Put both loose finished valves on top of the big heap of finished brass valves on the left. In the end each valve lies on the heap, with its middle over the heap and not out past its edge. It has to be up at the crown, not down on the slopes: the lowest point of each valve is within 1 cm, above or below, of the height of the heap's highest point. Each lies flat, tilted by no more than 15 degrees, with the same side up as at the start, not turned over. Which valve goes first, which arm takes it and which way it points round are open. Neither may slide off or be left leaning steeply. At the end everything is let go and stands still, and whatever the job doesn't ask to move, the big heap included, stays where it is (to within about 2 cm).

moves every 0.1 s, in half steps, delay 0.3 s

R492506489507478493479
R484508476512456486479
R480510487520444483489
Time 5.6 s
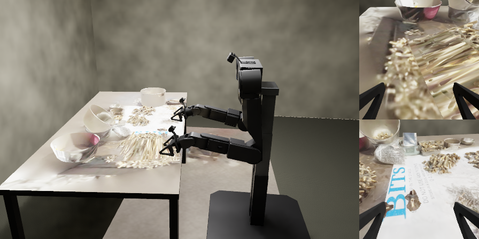C521 R487687756407532517518501598100e608689746 L474694642409539517518499598099e590689611

R472506488522442483500
R471510482521442481500
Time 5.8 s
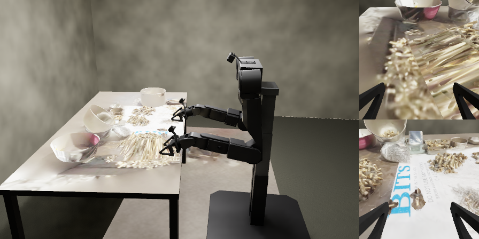C521 R487688753406534507507500600083e608688750 L474694642409539517518499598099e590689611

R475516480519442481500
R473518484519442481500
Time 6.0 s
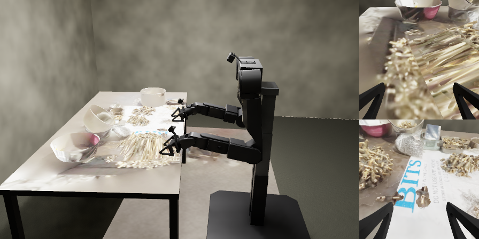C521 R486689751409540490486494599078e606685762 L474694642409539517518499598099e590689611

R474520486521442479500
R472518488521442479500
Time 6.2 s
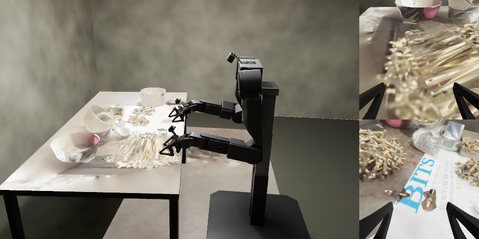C521 R484690747416547473464489593078e600680772 L474694642409539517518499598099e590689611

R472518488519444479500
R472522490521444479500
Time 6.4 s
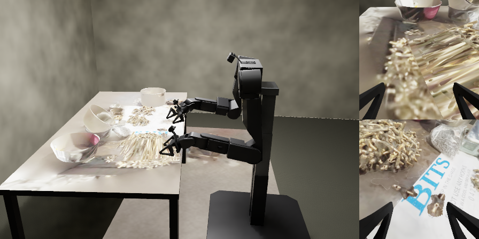C521 R482691744427554458444487582078e592675781 L474694642409539517518499598099e590689611

R472522490521444479500
R472520488519444479500
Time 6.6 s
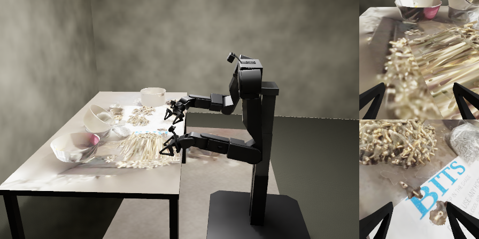C521 R481692741441561447426486566078e582668787 L474694642409539517518499598099e590689611

R470518486519446477500
R468520478519448477500
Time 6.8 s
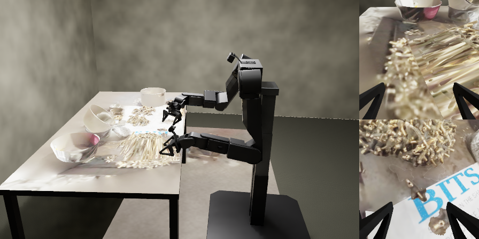C521 R479694739458569441413487547078e570662789 L474694642409539517518499598099e590689611

R471516470515450480500
R479504479506474487500e417428470
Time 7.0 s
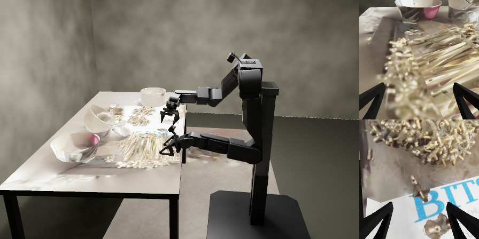C521 R478696739476575439404491527078e558654789 L474694642409539517518499598099e590689611

R489496494505492495500e465456495
R502506514508498499500
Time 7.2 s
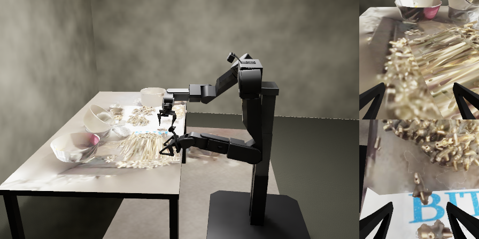C521 R476698737493580440400496507078e546647785 L474694642409539517518499598099e590689611

R503506518
R501504510
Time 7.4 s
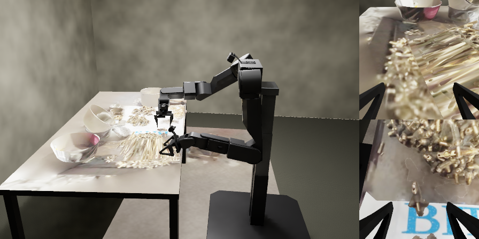C521 R473697733500580440400499499078e538642781 L474694642409539517518499598099e590689611

R501502504
R501504504
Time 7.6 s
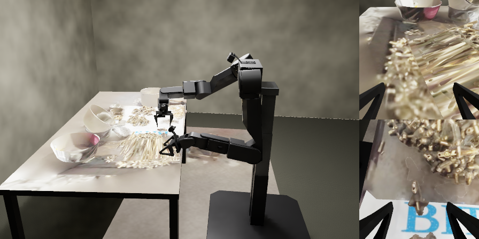C521 R474697733500581441400500499078e537640782 L474694642409539517518499598099e590689611

hold
hold
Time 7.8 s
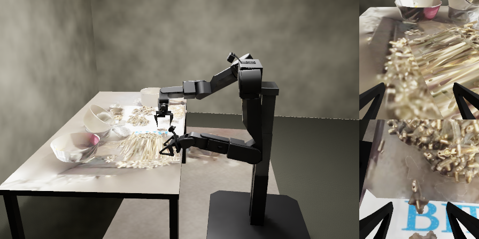C521 R474698734500581441400500499078e537640782 L474694642409539517518499598099e590689611

hold
hold
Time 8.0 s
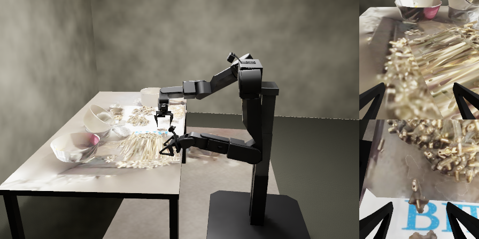C521 R474698734500581442400500499078e537640782 L474694642409539517518499598099e590689611

R503506495
R506512487
R511524476
R515534465e497500496
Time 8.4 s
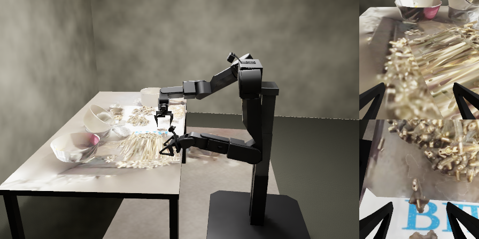C521 R474698734501582442400500499078e537640782 L474694642409539517518499598099e590689611

R512534472e490488498
R512532488504492497500
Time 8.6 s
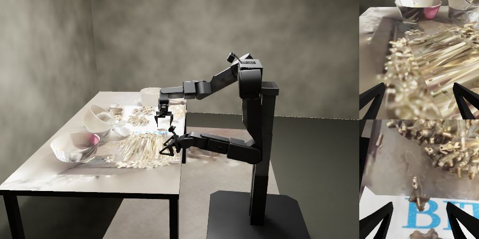C521 R474700735500583444400500500078e538641782 L474694642409539517518499598099e590689611

R496520503
R488514500
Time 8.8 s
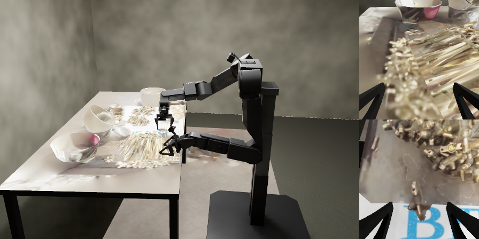C521 R475704731500581441400501501078e538642782 L474694642409539517518499598099e590689611

R495516497
R497516496
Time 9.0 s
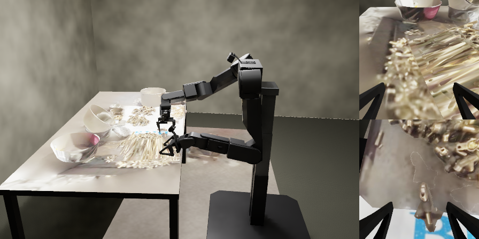C521 R477708731502582442400501498078e537641781 L474694642409539517518499598099e590689611

R495510491e487484496
R497514490e485482494
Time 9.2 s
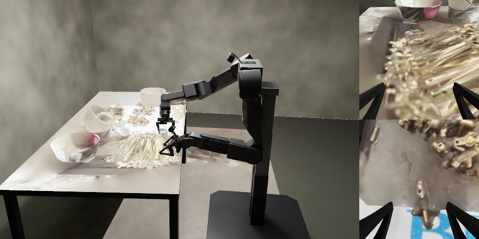C521 R477710732501582443400501499078e537640781 L474694642409539517518499598099e590689611

R503514493
R501510496
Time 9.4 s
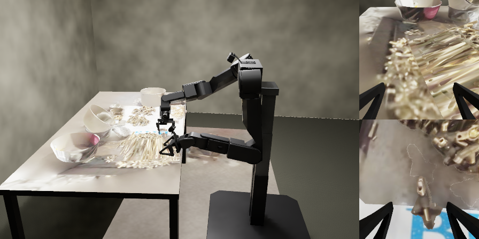C521 R476711732501582442400500499078e536640781 L474694642409539517518499598099e590689611

R501510496
R501508496
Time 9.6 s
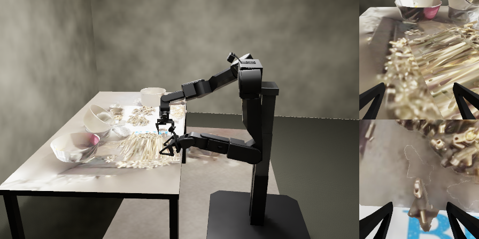C521 R475711732501582442400500498078e535638780 L474694642409539517518499598099e590689611

R503508495
R501508496
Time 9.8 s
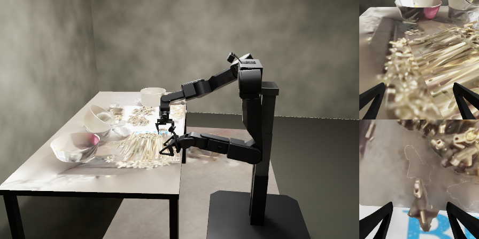C521 R475711732501582442400500498078e534637780 L474694642409539517518499598099e590689611

R501508496
R503508495
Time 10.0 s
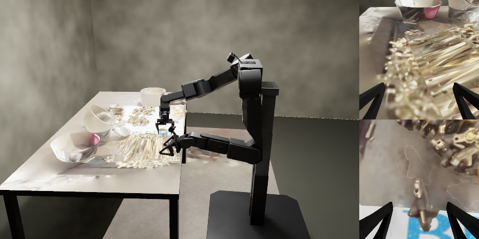C521 R475711732501582442400500498078e534637780 L474694642409539517518499598099e590689611

R501508496
R503508495
